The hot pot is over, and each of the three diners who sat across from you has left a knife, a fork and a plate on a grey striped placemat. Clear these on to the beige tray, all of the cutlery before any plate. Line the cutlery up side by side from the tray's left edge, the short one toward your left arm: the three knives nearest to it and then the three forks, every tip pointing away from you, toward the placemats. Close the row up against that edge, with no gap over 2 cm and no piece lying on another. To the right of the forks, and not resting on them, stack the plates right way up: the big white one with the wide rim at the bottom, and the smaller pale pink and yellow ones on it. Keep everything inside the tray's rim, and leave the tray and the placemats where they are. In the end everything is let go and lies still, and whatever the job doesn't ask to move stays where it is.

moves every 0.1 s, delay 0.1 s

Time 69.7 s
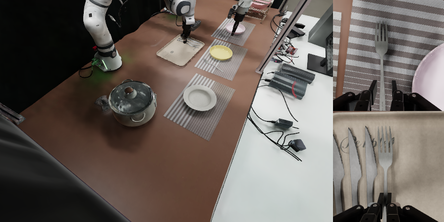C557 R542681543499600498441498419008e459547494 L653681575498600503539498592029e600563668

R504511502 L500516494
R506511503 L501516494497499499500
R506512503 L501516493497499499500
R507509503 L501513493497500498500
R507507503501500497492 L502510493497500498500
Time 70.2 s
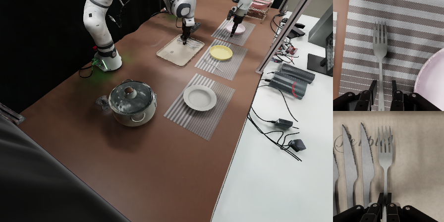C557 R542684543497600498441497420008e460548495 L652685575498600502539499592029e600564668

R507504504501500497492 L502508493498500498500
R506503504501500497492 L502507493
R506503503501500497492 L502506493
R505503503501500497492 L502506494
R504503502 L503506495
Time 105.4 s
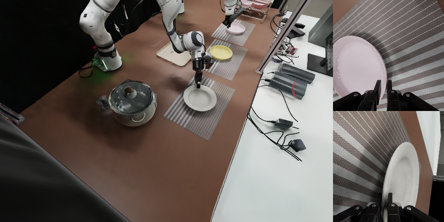C557 R556679412500552415500415448010e470559472 L647674594531593519419536454015e572540658

R498461502501500501490
R494457509501498502491
R490456517501496503493
R484461528501495503494
R481463535500494503494
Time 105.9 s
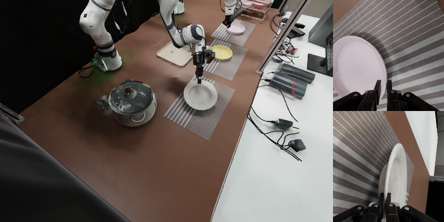C557 R555668415503553415499415447006e465551473 L647674594531593519419536454015e572540658

R479467540499494503494
R478470541498493503494
R478473540498494502494
R477475538497495501494
R478476536496495500494
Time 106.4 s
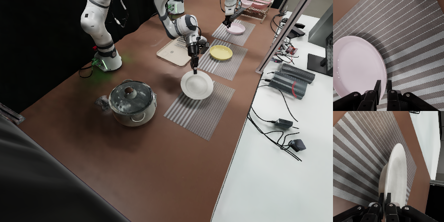C557 R549665431509555417506417445006e459543477 L647674594531593519419536454015e572540658

R479477536496495499494
R480477536496495499494
R481477536496495499494
R482477536496494499494
R483477536495494499494
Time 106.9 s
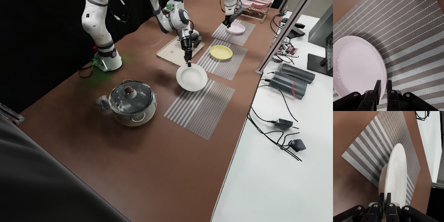C557 R541664448514556419511417445006e453538482 L647674594531593519419536454015e572540658

R483477536495494498494
R484477537495495498494
R484478537496495498494
R485478537496495498494
R484478537496495498494
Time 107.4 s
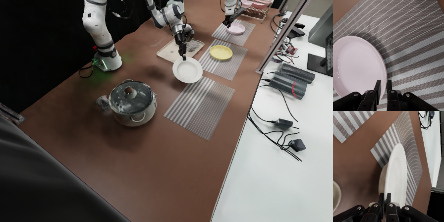C557 R533664466522556420516417447006e448535487 L647674594531593519419536454015e572540658

R483479537496495498494
R483479537496496498494
R483479537497496499494
R483479538497497499494
R482480538497497499494
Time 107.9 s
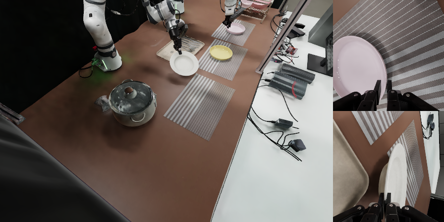C557 R527664481529555422520417449006e444533491 L647674594531593519419536454015e572540658

R482480538497497499494
R482480539497497499494
R483481539497497498494
R483481539497497498494
R483482539497497498494
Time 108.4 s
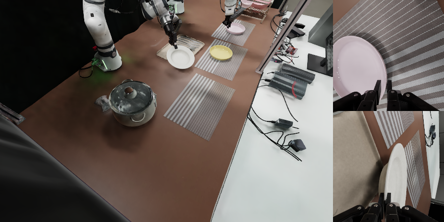C557 R520663497535555424524416450006e441533496 L647674594531593519419536454015e572540658

R483483539497497499494
R484485538497497499494
R485487538497497499494
R487489534497497499494
R490491531497497499494
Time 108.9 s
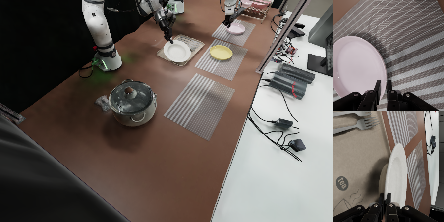C557 R513663513542555428527416453006e439533500 L647674594531593519419536454015e572540658

R493492525497498499494
R495493521497498499494
R498493518497498499494
R500493516497497499494
R502493513497497498494
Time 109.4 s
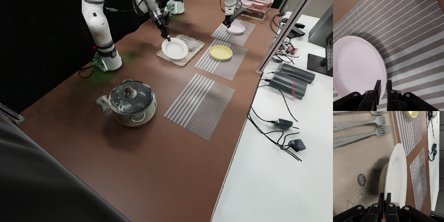C557 R508664522547555431531417455006e438533503 L647674594531593519419536454015e572540658

R504493512498496498494
R506493510498495498494
R506494510498494498494
R505496509498494498494
R505499508499494498494
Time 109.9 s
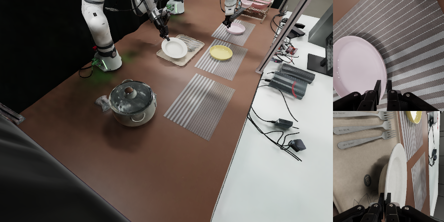C557 R507665525550554433534416458006e438534504 L647674594531593519419536454015e572540658

R506498507499496498494
R507496506499497498494
R507493505
R508492506
R508491506
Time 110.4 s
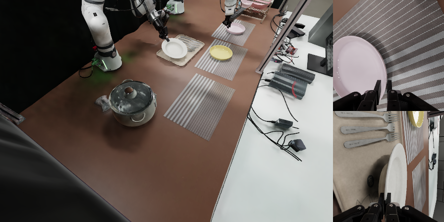C557 R506667525553554434535416460006e438534505 L647674594531593519419536454015e572540658

R507491506
R507491505
R506492504
R504493502
R502494500
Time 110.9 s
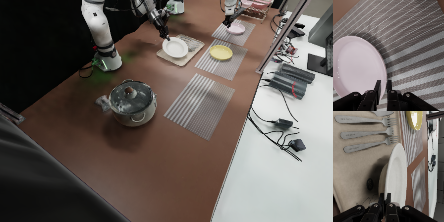C557 R508666527554554435535416459006e438534505 L647674594531593519419536454015e572540658

R501496498
R500497498
R499498498
R499498499
hold
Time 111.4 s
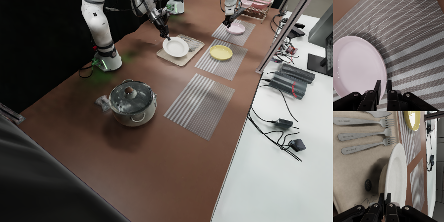C557 R508665527554553435534415460006e438534505 L647674594531593519419536454015e572540658

hold
hold
hold
R500507499 L501504501500500500516
R501514499 L502508502500500500516
R501520499 L504511502500500500514
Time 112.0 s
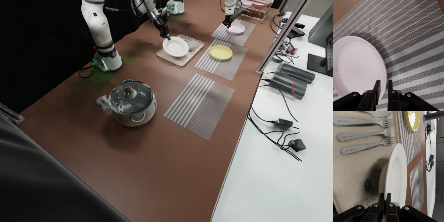C557 R508665527555552435534415460006e438534505 L647674594531593519419536454021e572540658

R501526500 L505514502500500499505
R501528500 L507515502
R502527501 L509515501
R504525501 L510514500
R504522502502502499494 L510513499
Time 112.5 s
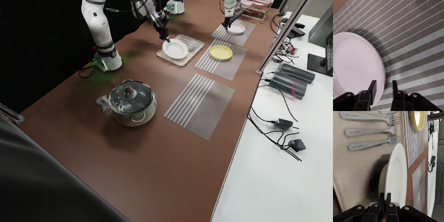C557 R508670526555552435536415462006e441536506 L647678596530593520419536454031e574542657

R504521502502502498494 L510513499
R504520503502502498494 L509512498498500498500
R503522502502502499494 L509512498498500498500
R502525502503502499494 L509512498498500498500
R502524502503502499494 L509510498498500498500
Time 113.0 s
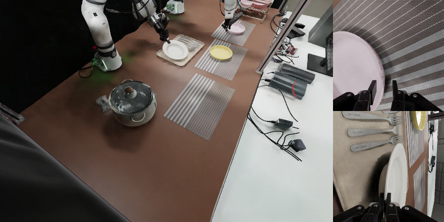C557 R508672526555551434535414462006e442538508 L648682597529593521419536454031e575544656

R502523501503502500494 L508507498498500497500
R502522501503502500494 L507505497497500497500
R502522501503502500494 L506503497497500497500
R502522501503501500494 L506503497498500497500
R502522501503501500494 L505503498498500497500
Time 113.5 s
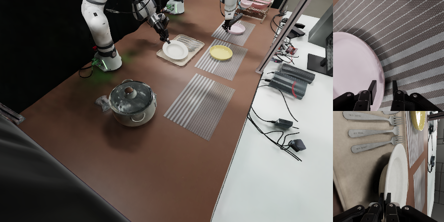C557 R508673527556550434534414462006e443539509 L649683596530593520419536454031e576545656

R501521500503501501494 L504503499
R500519500503501502494 L502502499
R499516499503501503493
R499514499502501503493
R499514498502501503493
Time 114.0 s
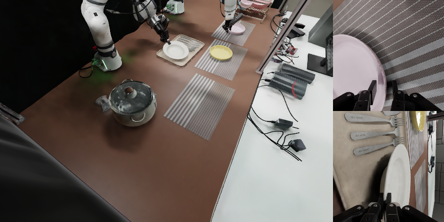C557 R509674527556550434532413462007e444541510 L651684596532593518420537453031e577545656

R498513498502501503493 L498499500
R498513499502501503493 L498499501
R498513498502501503493
R498513498502501503493
R498513498502501503493
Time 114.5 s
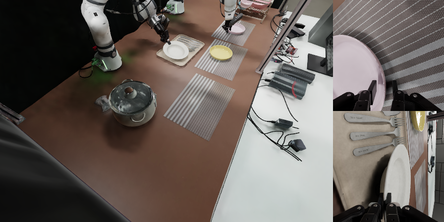C557 R509675527556550434532413462007e444541510 L650684596532593518420537453031e576545655

R498513498502501503493
R498513498502501503493
R497513498502501503493
R497513499502501503514 L499499501500500501470
R497513499502501503511 L499499501500500501470
R497513499502501503511 L499499500500500500472
R498507499 L499498500500500500482
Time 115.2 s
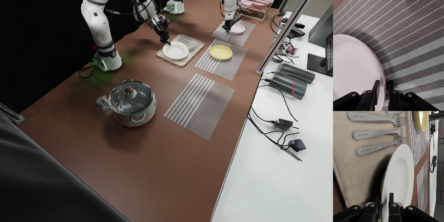C557 R509677527555551434534414461016e445542510 L650684596532593519420537453015e576545655

L499498500500500500491
R501494501
R499492503
R496492504 L499498500
R493490506 L499496500
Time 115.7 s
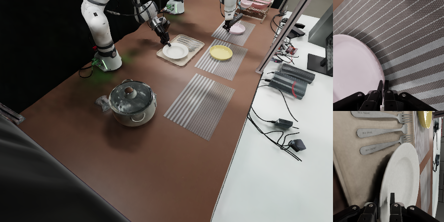C557 R509679526554552434534415460018e446543510 L650684596532593519420537453005e576545655

R490487509 L499493500
R486481513 L499486500
R482476515 L499480500
R482468512501503502500 L498471501500503501496
R484462507502506504500 L496464501501506501496
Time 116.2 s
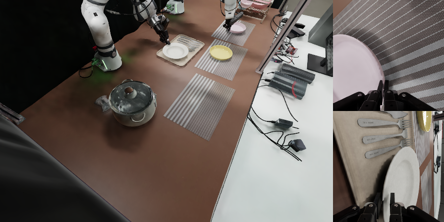C557 R507677531554554436534416458018e444541510 L651681595533593518420537453005e575543657

R488456501503508505500 L487459502502508502496
R491453496504509506500 L479457502502509503496
R497458486505509507500 L469462502502509503496
R500465478505508508500 L462467502502509503496
R503475470506508509500 L456475502502510503496
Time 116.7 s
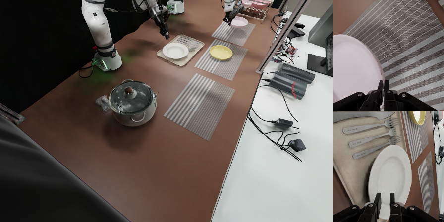C557 R507662532544561434531421447018e438533503 L645666593536592513416538461005e568535662

R502483465507508509500 L453481502502510503496
R502488463508507508500 L451485501502510503496
R502491463508507508500 L451488499502510502496
R501492463508507507500 L452490497502510502496
R501493464508507507500 L453491496501511501496
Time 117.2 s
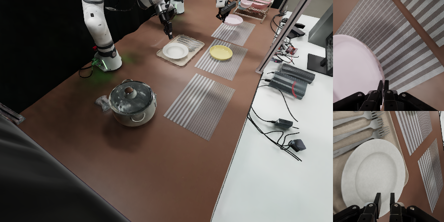C557 R512659521533570436530428437018e435529495 L629662592536593511412537471005e560529667

R501494465508507507500 L454493496501511501496
R502495466508507507500 L455494495500511501496
R502495466508507506500 L456494494500511500496
R502496467509507506500 L457494493500511500496
R502497467509507506500 L457494492500510500496
